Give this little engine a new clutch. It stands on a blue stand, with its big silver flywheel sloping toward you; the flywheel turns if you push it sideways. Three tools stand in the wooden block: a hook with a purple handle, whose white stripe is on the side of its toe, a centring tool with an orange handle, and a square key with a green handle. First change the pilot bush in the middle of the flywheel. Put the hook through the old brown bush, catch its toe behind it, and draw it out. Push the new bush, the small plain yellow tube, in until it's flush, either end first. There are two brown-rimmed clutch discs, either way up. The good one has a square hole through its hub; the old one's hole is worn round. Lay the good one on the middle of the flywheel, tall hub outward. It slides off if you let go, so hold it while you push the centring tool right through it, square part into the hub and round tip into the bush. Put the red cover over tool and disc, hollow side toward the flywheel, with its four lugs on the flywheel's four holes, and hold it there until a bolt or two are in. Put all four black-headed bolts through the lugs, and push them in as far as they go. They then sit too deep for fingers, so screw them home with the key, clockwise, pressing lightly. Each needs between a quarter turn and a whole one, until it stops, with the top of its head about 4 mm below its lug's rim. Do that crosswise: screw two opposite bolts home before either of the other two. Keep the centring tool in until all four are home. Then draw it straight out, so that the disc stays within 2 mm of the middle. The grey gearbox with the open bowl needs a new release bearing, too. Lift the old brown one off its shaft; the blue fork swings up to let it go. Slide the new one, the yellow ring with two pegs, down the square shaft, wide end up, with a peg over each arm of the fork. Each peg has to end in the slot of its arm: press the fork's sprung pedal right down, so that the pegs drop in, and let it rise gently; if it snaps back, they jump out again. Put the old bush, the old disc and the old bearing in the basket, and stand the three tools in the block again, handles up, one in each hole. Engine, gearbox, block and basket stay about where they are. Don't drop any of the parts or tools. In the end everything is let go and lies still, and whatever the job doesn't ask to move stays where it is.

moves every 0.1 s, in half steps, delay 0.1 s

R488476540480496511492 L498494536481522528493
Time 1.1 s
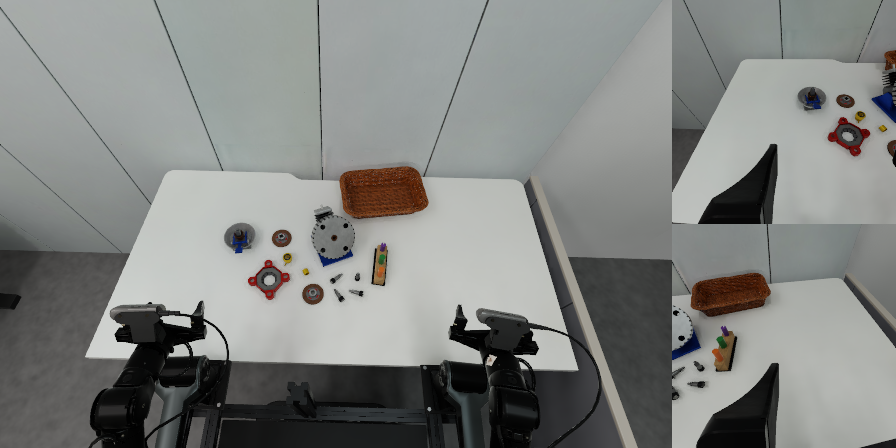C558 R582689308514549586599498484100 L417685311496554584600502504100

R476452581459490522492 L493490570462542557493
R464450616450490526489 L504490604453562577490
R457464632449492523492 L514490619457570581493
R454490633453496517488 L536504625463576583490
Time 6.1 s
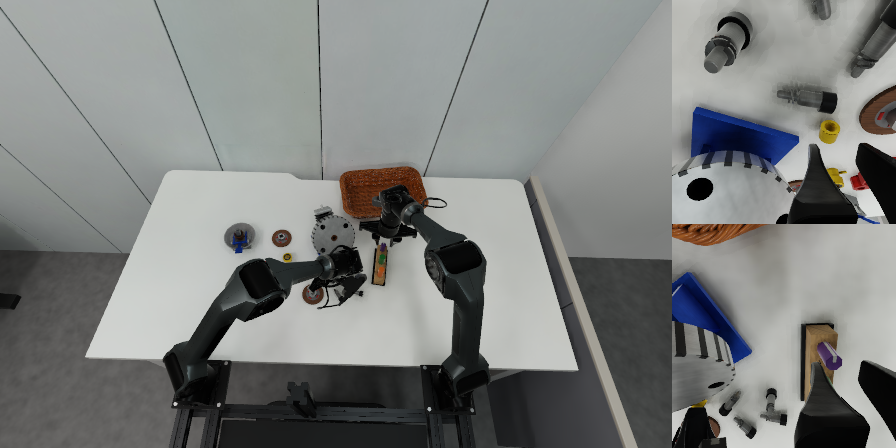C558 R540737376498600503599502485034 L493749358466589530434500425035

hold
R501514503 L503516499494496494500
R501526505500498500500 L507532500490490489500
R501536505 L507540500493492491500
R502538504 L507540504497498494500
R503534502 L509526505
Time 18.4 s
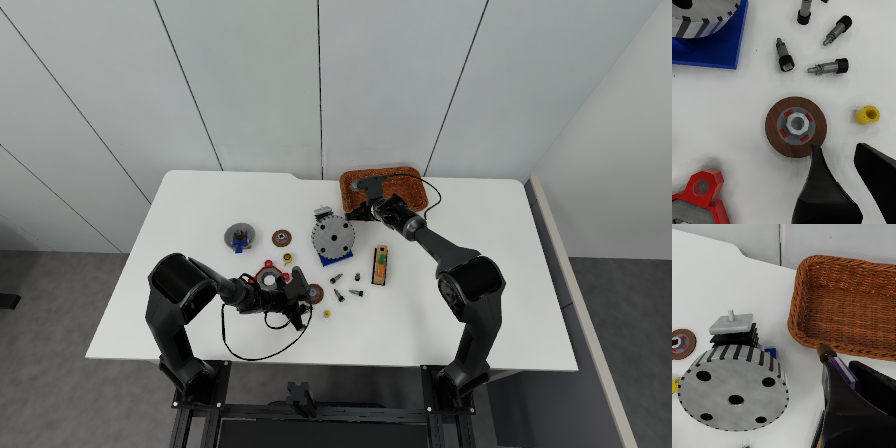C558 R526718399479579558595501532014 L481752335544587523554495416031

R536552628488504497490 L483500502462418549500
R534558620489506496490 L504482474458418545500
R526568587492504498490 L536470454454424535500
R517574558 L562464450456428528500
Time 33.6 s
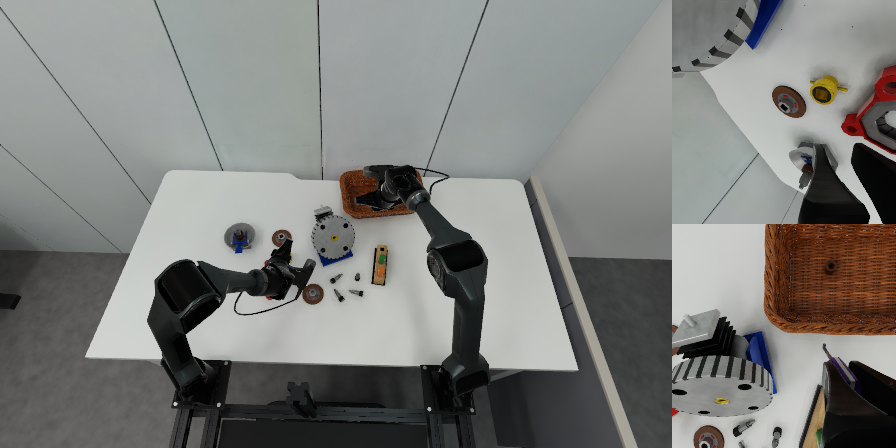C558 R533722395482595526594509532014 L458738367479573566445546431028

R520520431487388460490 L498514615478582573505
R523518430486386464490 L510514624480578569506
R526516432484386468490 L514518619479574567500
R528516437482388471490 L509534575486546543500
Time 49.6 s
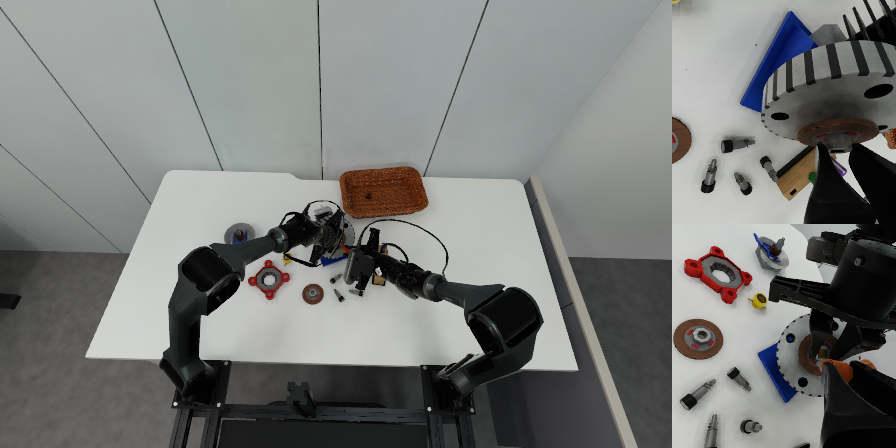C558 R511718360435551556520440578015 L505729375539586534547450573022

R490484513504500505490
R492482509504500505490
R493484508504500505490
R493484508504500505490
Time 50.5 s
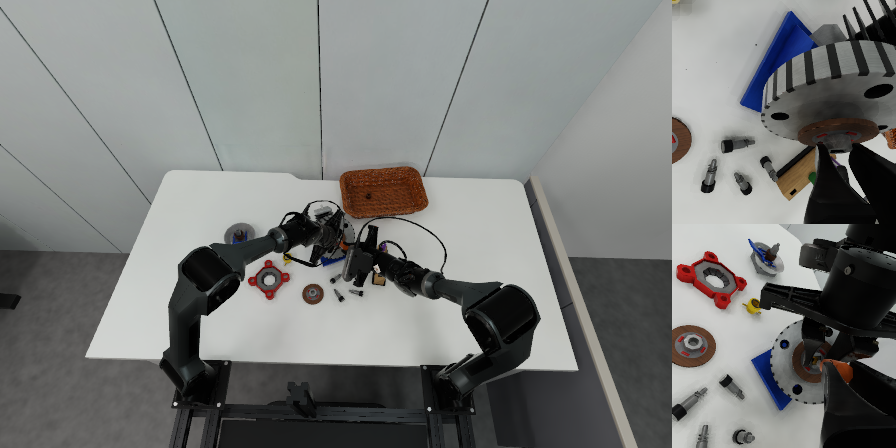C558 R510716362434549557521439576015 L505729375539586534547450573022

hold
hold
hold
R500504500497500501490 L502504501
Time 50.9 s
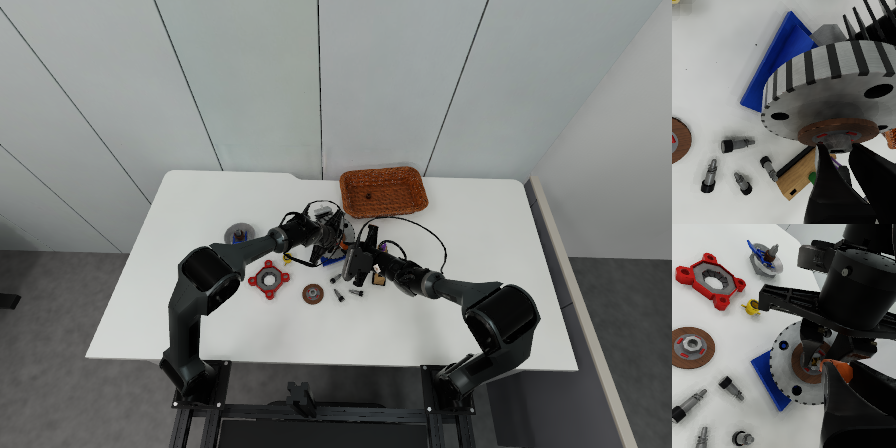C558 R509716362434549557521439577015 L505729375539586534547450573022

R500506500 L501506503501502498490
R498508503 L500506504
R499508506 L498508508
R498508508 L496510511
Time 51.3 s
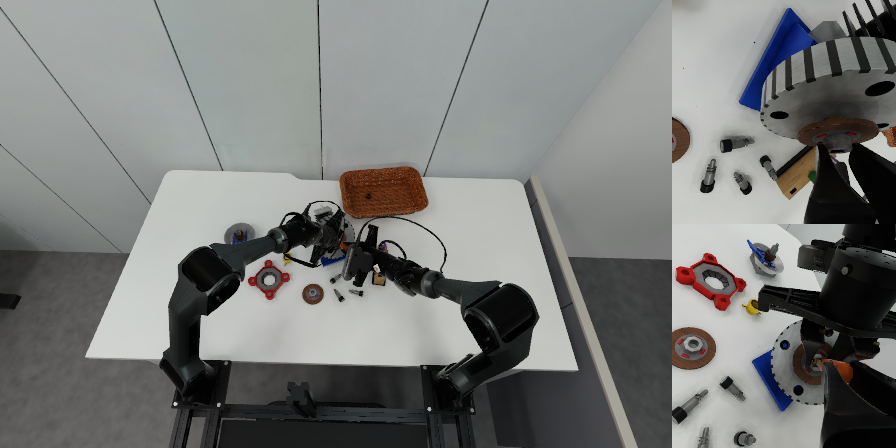C558 R509717363434549557522440577015 L505729375540585533547449572022

R498508508 L495512513
R497506505 L494512510
R499504502 L497510510
L498508508
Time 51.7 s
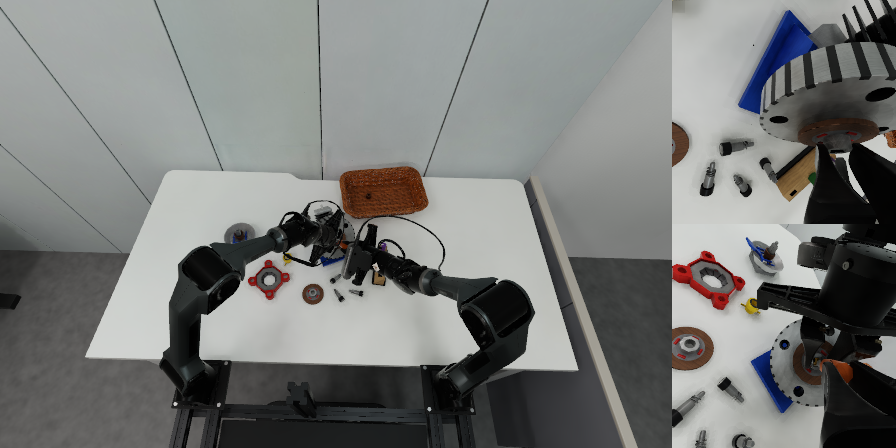C558 R509718364434549557522441577015 L505729375540585533547449572022

L499508506
L499506506
L499508506
L499506506
L500502504
L501498503
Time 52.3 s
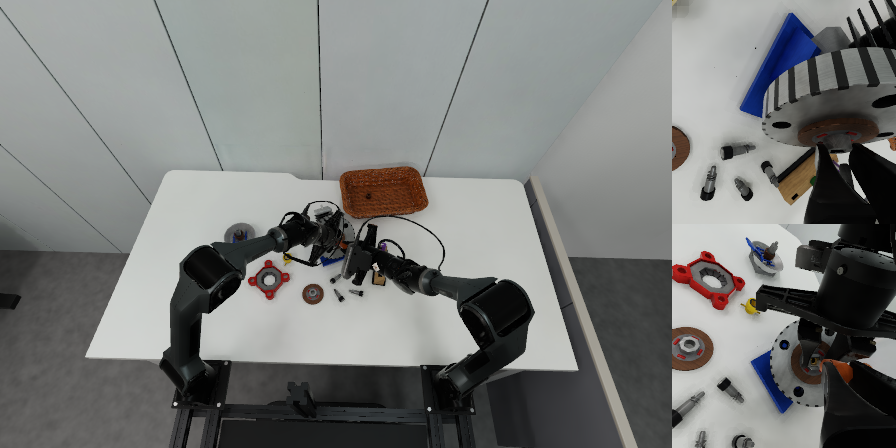C558 R509718364434549557522441577015 L504731376540586533547450572022

L501496503
hold
hold
hold
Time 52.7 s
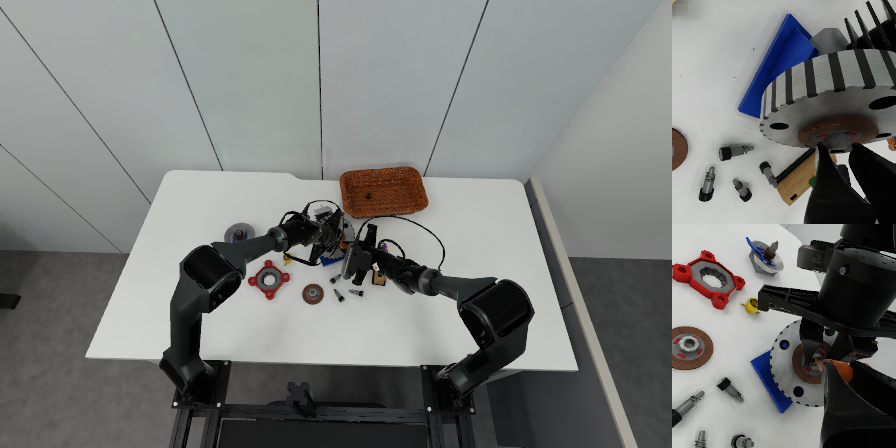C558 R509718364434549556521440577015 L504730376540585534547450572022

hold
R497504501497500501490
R495508501497502501490
R494510506
R495508513
R495502513
R493502512
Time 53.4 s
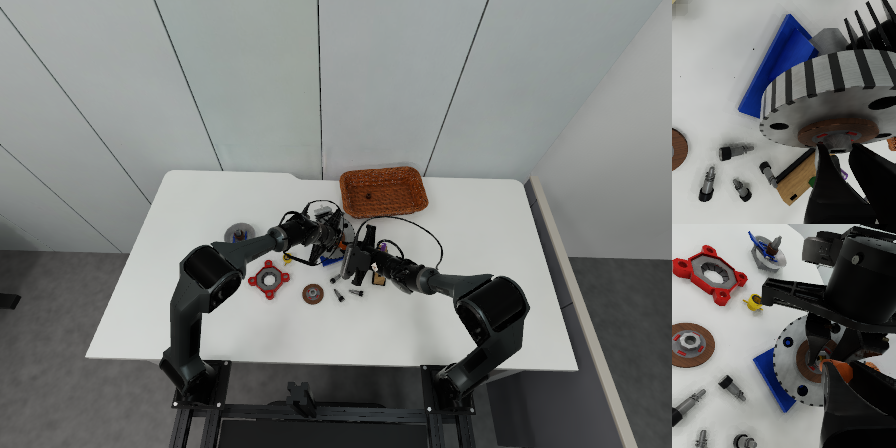C558 R508721365434550556521441578015 L504730376540585534547450572022

R495504513
R497504510
R497508510
R496510511
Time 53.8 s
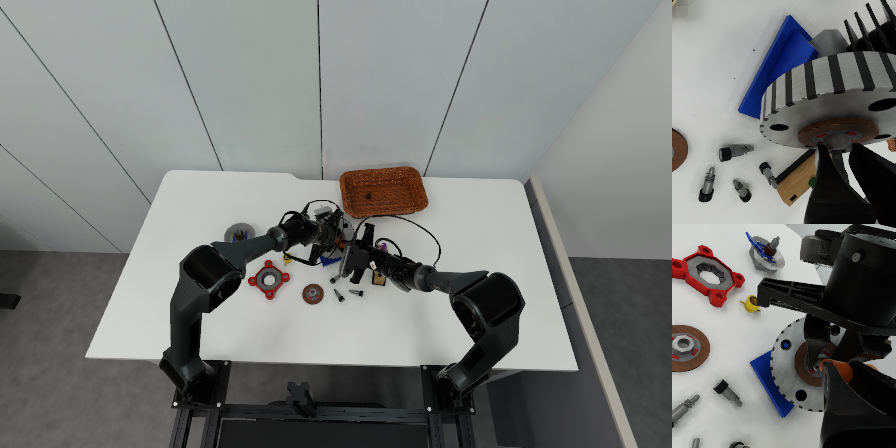C558 R508721366434549556521441578016 L504731376540585534547450572022

R497510510
R498508508
R498508508
R499508509
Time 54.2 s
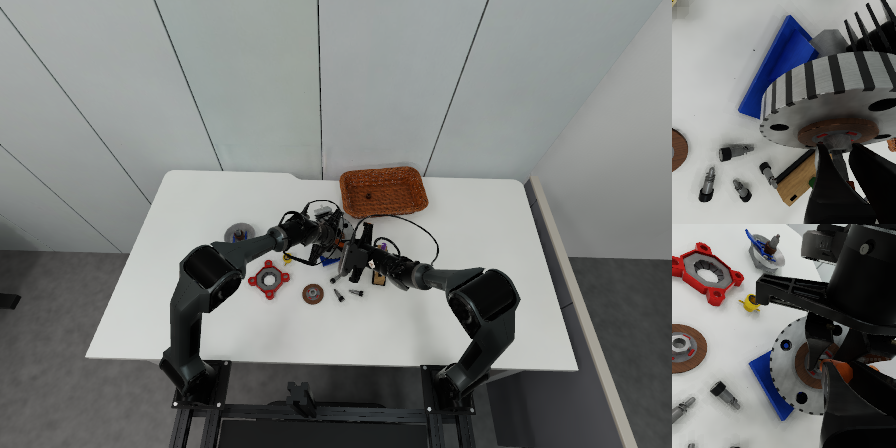C558 R507723367433549556521440578016 L504731376540585534547450572022

R498510511
R498510511
R497510510
R499506506
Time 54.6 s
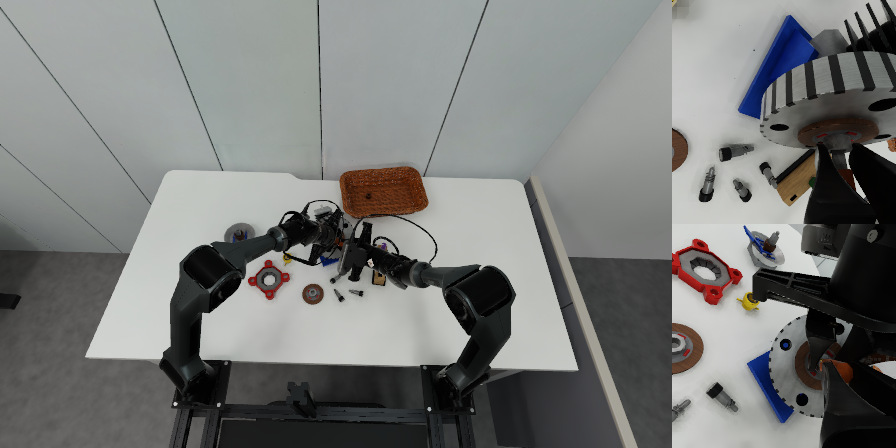C558 R507724369434549556521440577016 L504731376540585534547450572022

R498506503
R498504503
R498504503
R499504502
R499504502
hold
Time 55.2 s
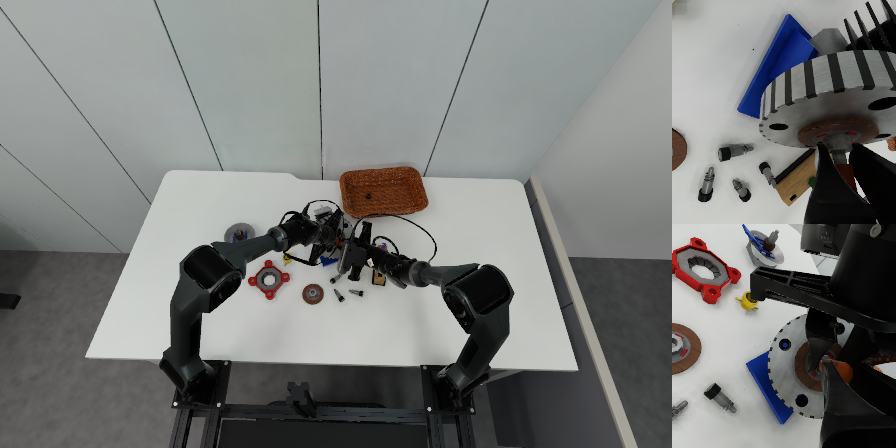C558 R506724370434549556522441578016 L504731376540585534547449572022

hold
hold
hold
L500500500500500500514
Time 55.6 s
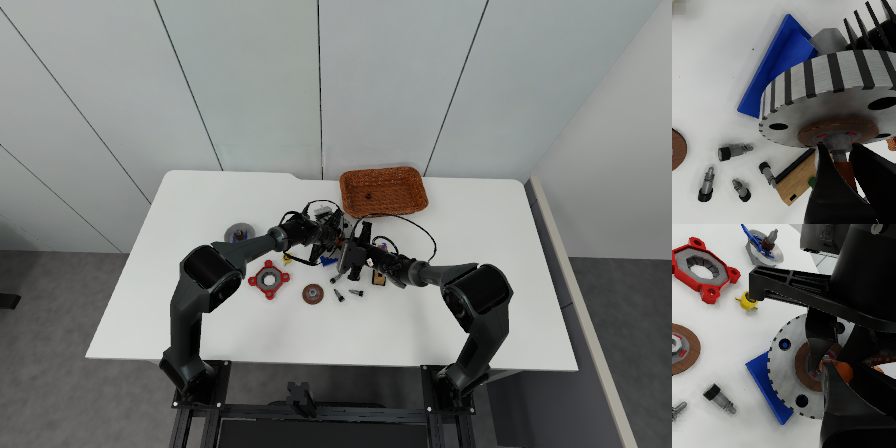C558 R506724370434549556522441578016 L504730376540585534547449572022

L500502500500500500513
L500502500500500500510
hold
hold
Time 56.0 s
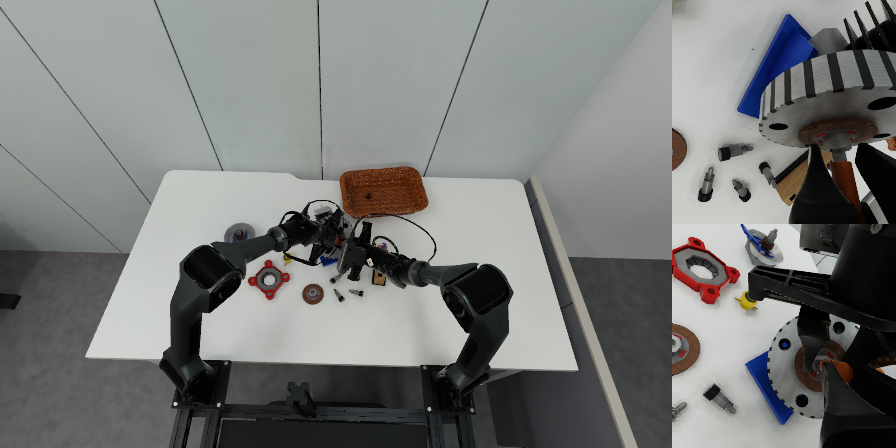C558 R507724370434549557522441578016 L504730376540585534547449572034

hold
L492488493
L486476487499500502500
R499504502 L482468483
R499506506 L480470479
R498510508 L480476479
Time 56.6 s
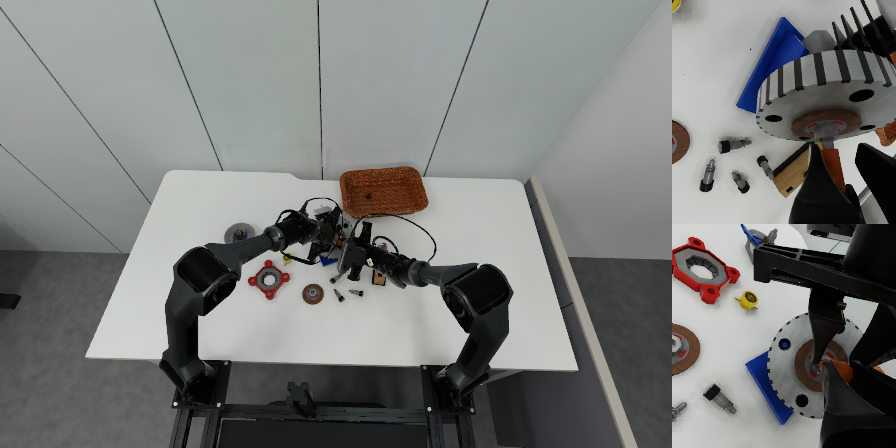C558 R506725370434549556522441578016 L503725375541585534547448572034

R496512511 L480478479
R496510507 L484488484
R497506505 L488498488
R499504502 L492504493
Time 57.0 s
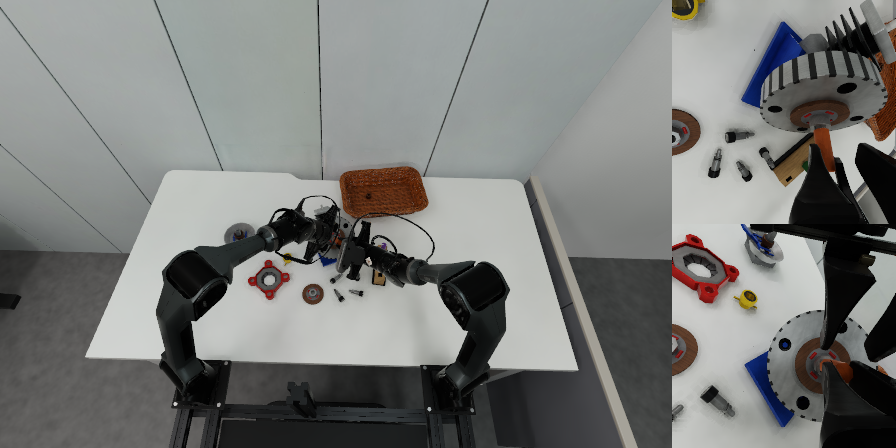C558 R506726371434550556522441578016 L501721373540585534547449572034

L494508494
L494506494
L494506494
L496506495
L497504498
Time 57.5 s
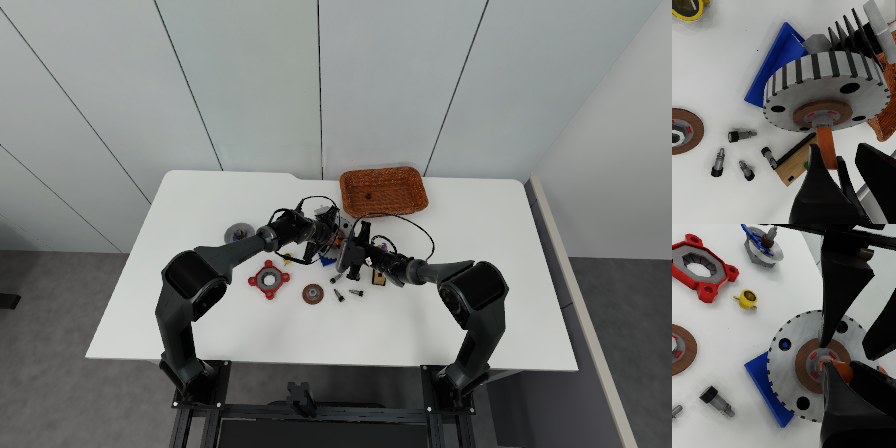C558 R506726371434549556522441578016 L501722373540585534547450572034

hold
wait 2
R500500500500500500515
R500500500500500500515
R500500500500500500511
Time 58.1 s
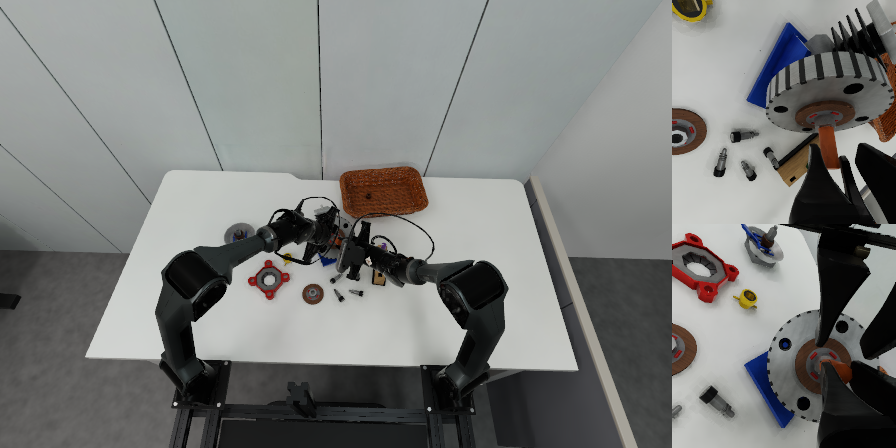C558 R506726371434550556522441578029 L501722373540586533547450572034

hold
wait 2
R505478484 L450496515484480491500
R509460468 L399494529472458481500
R500436500504506498500 L363484536460442470500
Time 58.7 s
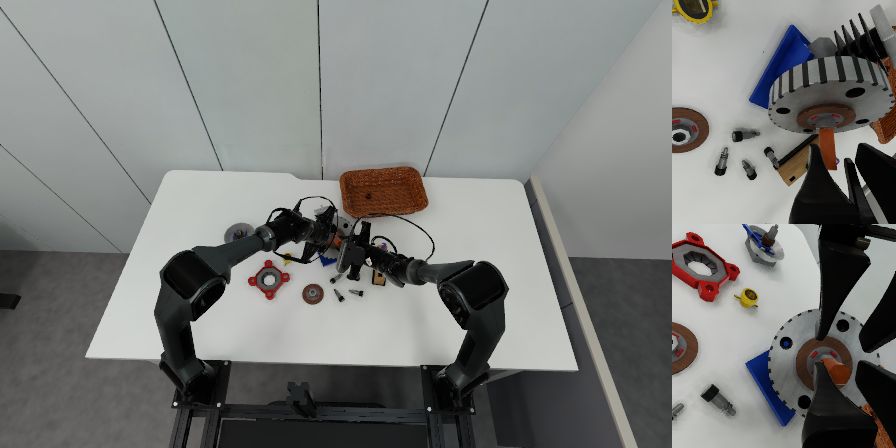C558 R507725370434550557522441578029 L494721374540586531539453579034

R486420540509514493500 L354476535456436460500
R459432562505516491500 L363460528460436449500
R440446562501516491500 L369448525464436442500
R427494541476506486506 L378430526475438436505
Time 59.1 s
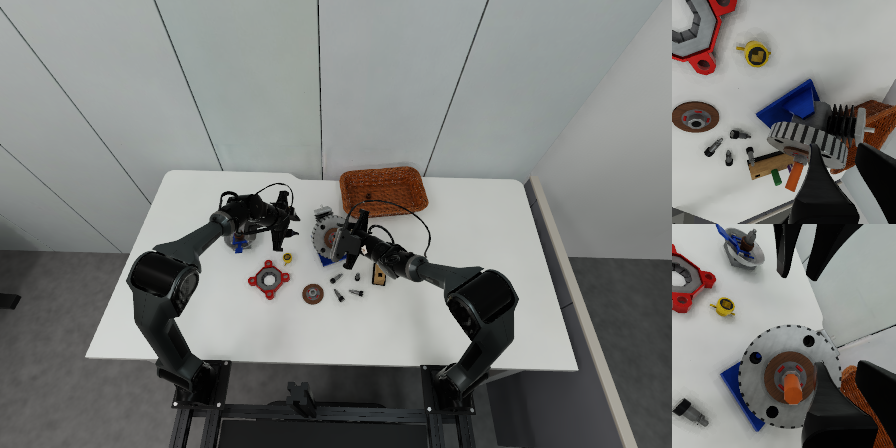C558 R502713378441550563525437573029 L469716381549582530494469595034

R421540521454498480506 L383420526482440432505
R411568485444486481506 L389408528496444432500
R403576457442476484500 L392400530503448435500
R399580431445468491500 L394394526510452439500
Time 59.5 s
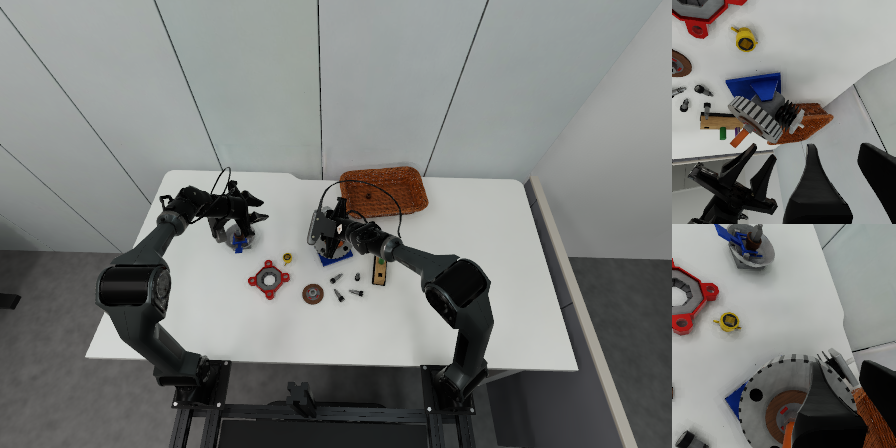C558 R488721379445570546517456588037 L448702386563563546452484586038

R399578420446466496500 L394392526517454443500
R408582411450464498500 L391392520523456449500
R414584405450464498500 L389392516528458452500
R427580404453464500500 L428426509521474468500
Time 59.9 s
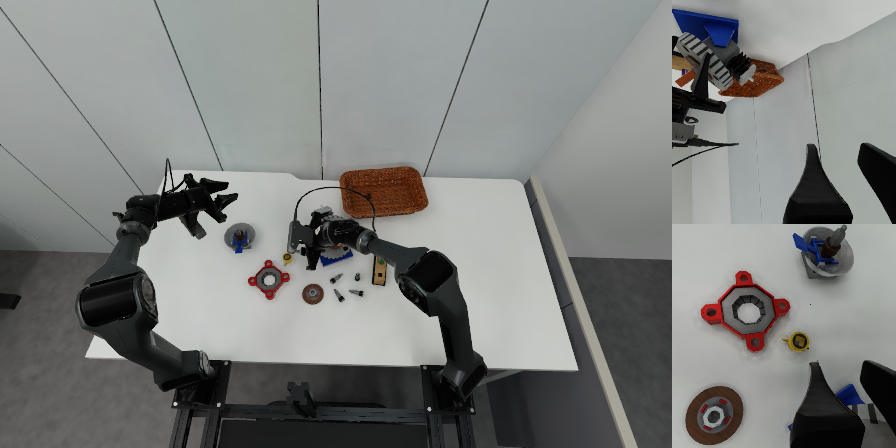C558 R474735367442580513499483599037 L429684390562538569428492569038

R436574404457466502500 L467460504510488483500
R458562434472476504500 L497486501502498492500
R476554463486488504500 L504494500
R488530486496496502500 L504496500
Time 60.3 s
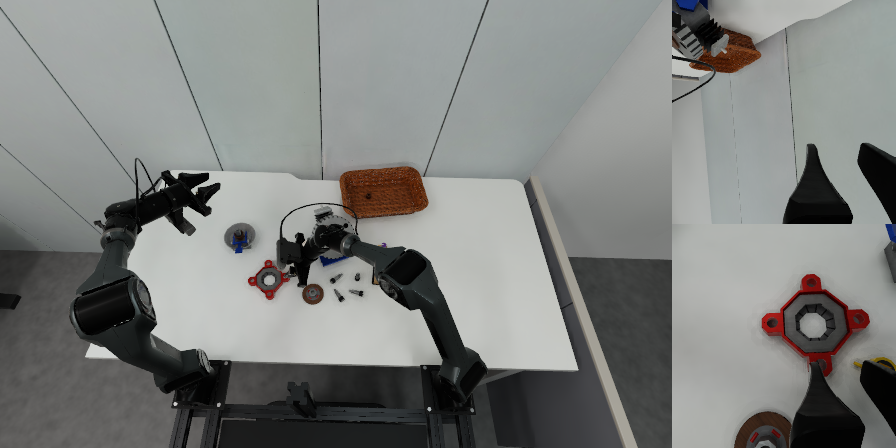C558 R467748355441580490486502599037 L424680391559531574423493564038

R491510495 L504496500
R493500496 L503496499
R494498494
R494498494
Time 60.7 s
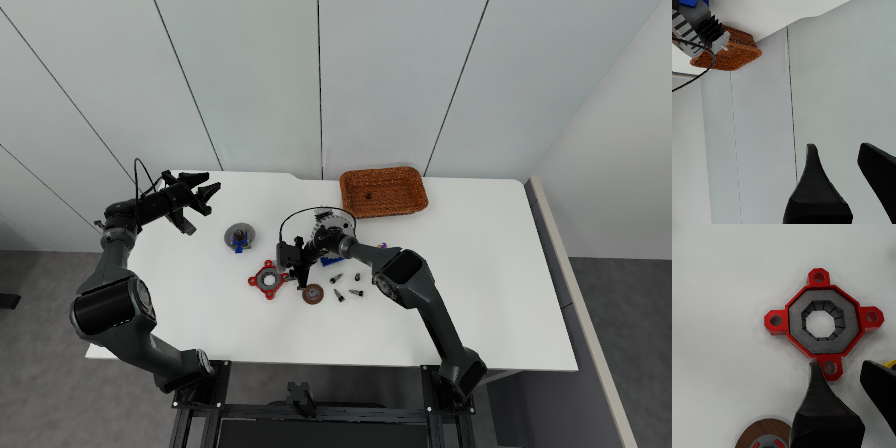C558 R466749355441580490486502599037 L424679391560530574423494564038

R494498494
R498500496
hold
hold
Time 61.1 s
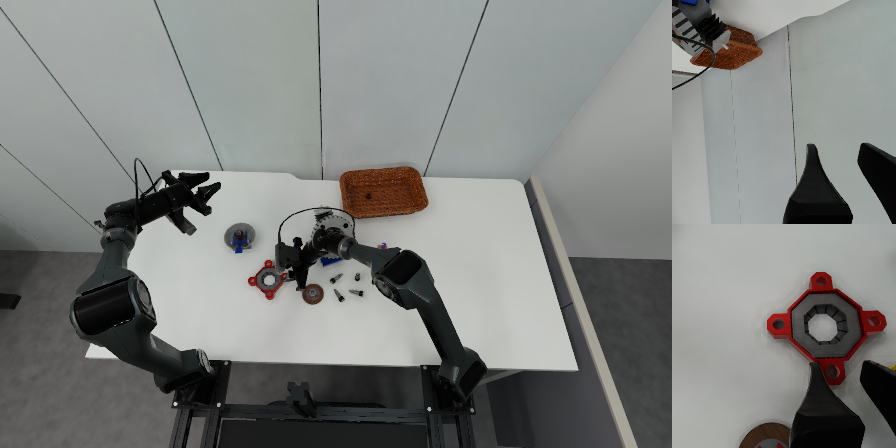C558 R465749354440579490485502599037 L424679391560530574423495564038

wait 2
R503516502
R506532506
R504540505
R504540505
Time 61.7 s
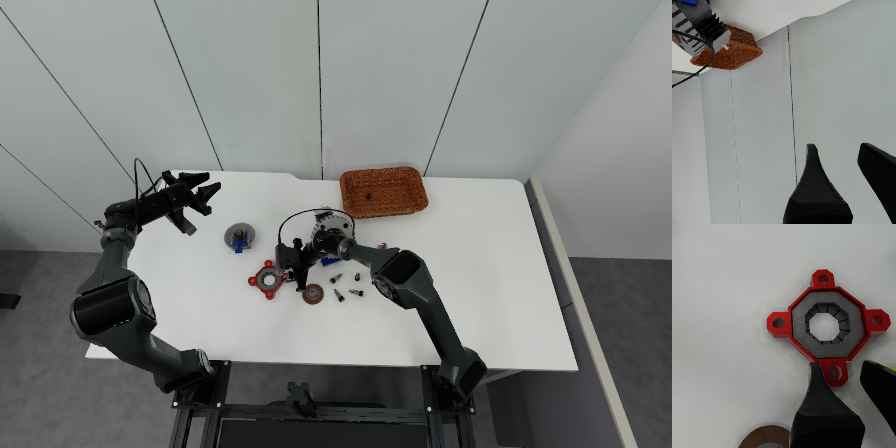C558 R465752354440579489484502599037 L424679391560530574423495564038

R504526505
R504512505
R504504505
R504502505
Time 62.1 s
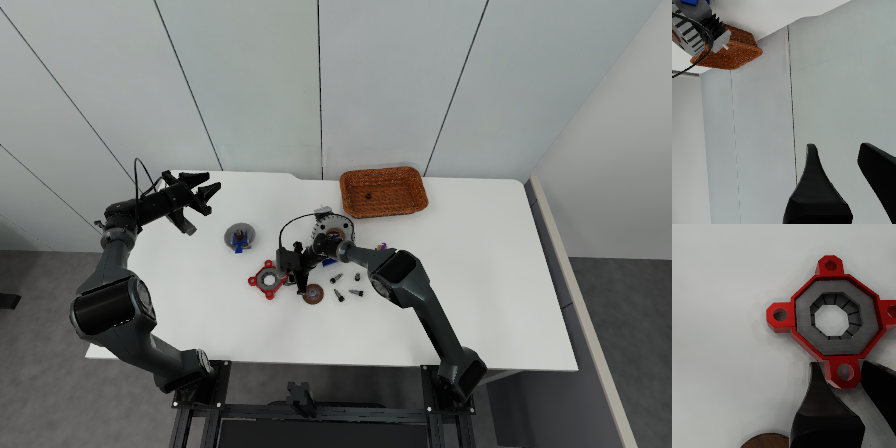C558 R465755354440579489484502599037 L424679391560530574423495564038

R504502505
R504502505
R504502505
R503502502
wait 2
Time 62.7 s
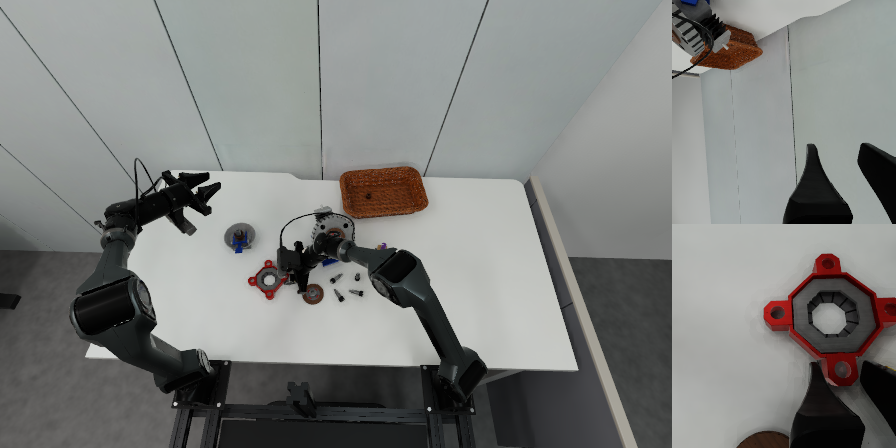C558 R466755354440579489485502599037 L424679391560530574423495564038

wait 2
R500500500500498500462
R500500500500498500462
R500500500500498500476
R501500503500500500476
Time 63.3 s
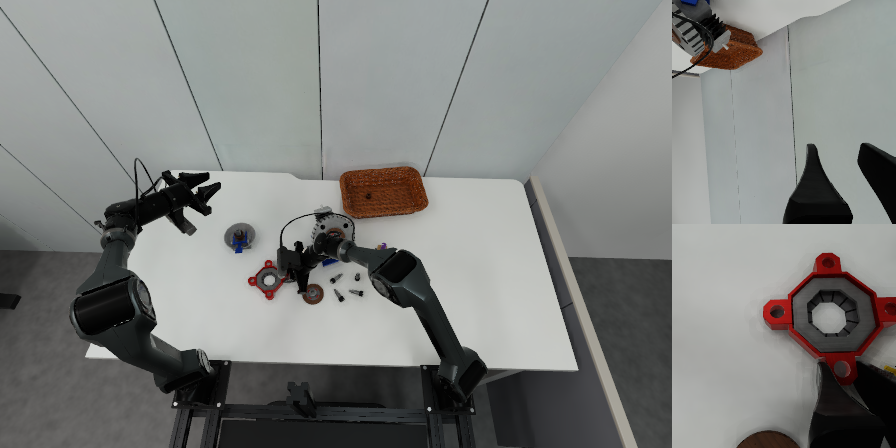C558 R466755354440579490485502599024 L424679391560530574423495564038

R501500503500500500476
R500472500
R498442499
R498410508496506507490
R494378518494516515490
R491350534489528526490
R494336545484538532490
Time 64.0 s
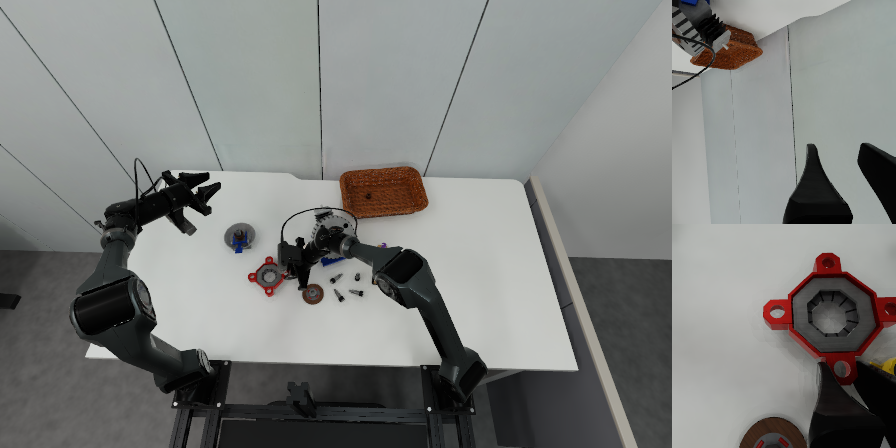C558 R467744356438578490491505599024 L424679391560530574423495564038

R502332548478542538490
R508330546477544540490
R518334545460552544490
R527340541444560548490
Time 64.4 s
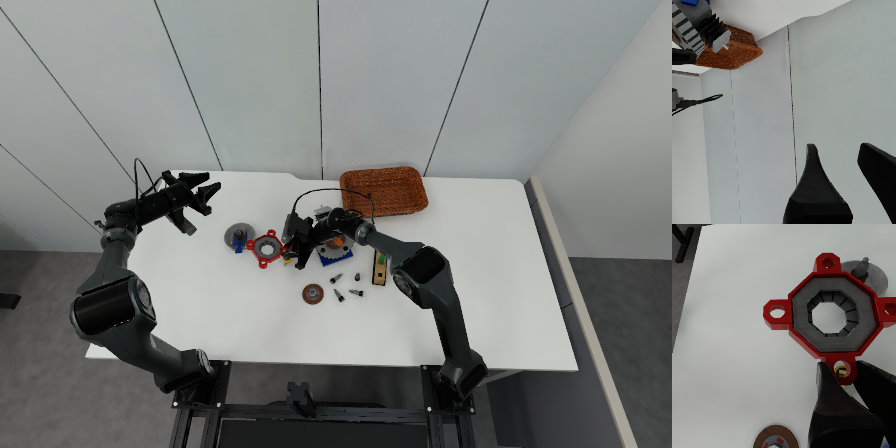C558 R468722365423564499514518597024 L424679391560530574423495564038

R538352538432562553490
R545360538430560556490
R552378533429556554490 L550498494500514500500
R558392532426552551490 L598498490501526498500
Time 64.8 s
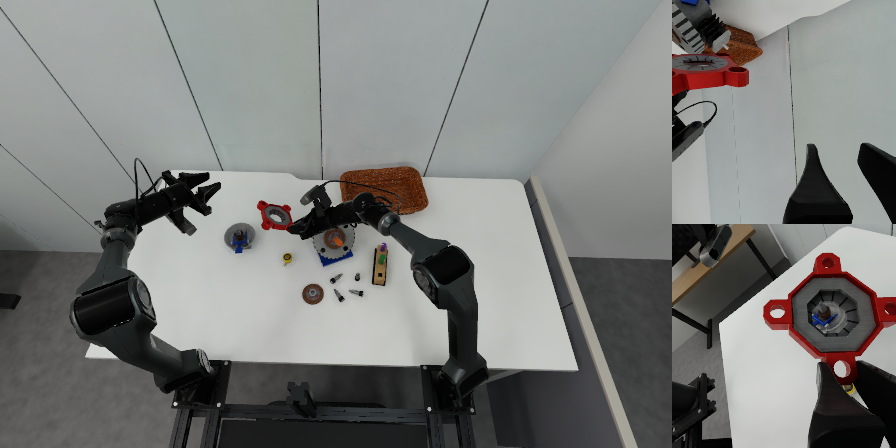C558 R475703373411543511537559572024 L426679391561530574424495565038

R565430524419550547490 L635496479501536498500
R568460519414548544490 L644496471501540498500
R544472507442530531490 L642496463503540499500
R517470498473512519490 L639496456503538499500
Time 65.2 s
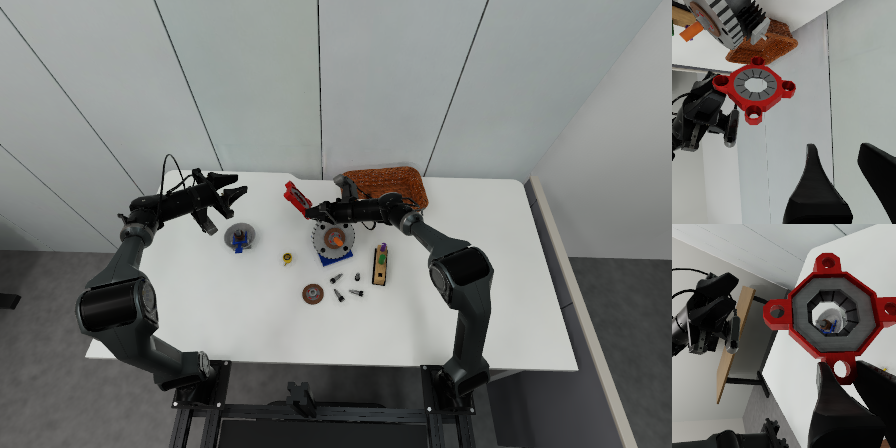C558 R486700379408532522537589525024 L449679387575529559440495580038

R498462492496500511490 L617500467502530501500
R492460486501496510490 L595504477502522501500
R492460486504496509490 L564508498502512501500
R491462488504496509490 L544512516
